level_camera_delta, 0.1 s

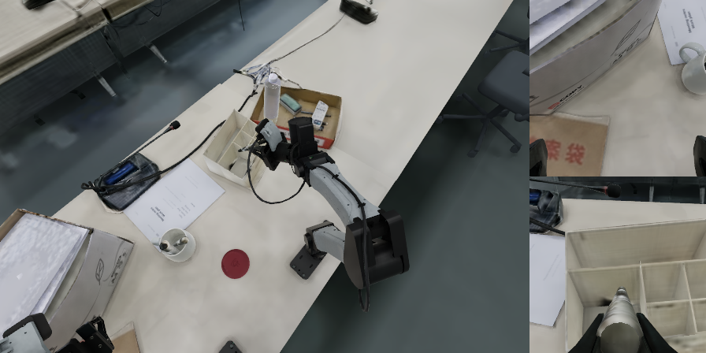R -20 649 415, -78 46 42, 50 5 87, 20. L -342 536 -75, -36 81 46, 78 0 62, 92. Camera 830, 1 90 44, 100 -1 0

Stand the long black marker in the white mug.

R482463478504490493480 L500500500500500500501
